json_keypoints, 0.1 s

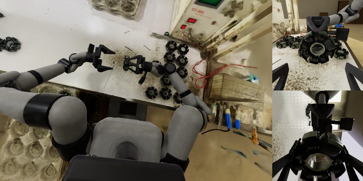R 389 44 152, 0 100 -3, 1 3 100, 83. L 391 134 161, 1 -100 -1, -100 -1 1, 89. Base. Camera 152 15 742, 15 -6 -99, 13 -99 8
{"right": {"points": [388.5, -75.7, 155.3, 388.4, 42.9, 100.9, 389.0, 45.6, 203.7]}, "left": {"points": [390.2, 253.7, 161.7, 336.6, 133.4, 160.9, 445.1, 134.0, 160.2]}, "base": [0.0, 0.0, 0.000]}

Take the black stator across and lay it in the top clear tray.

{"right": {"points": [389.8, -74.6, 161.9, 389.5, 44.9, 129.2, 389.3, 45.8, 190.9]}, "left": {"points": [390.9, 246.2, 162.1, 337.4, 125.6, 161.2, 447.4, 126.9, 160.7]}}
